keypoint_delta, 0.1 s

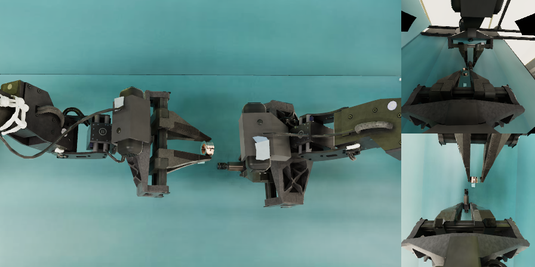R 77 754 171, -55 83 -2, -5 -1 100, 20. L 9 715 190, 95 32 1, 1 0 -100, 24. Camera 799, 1 96 29, 100 -1 0

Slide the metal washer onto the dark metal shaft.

R504502513496498526500498486 L494509500499500522500500474
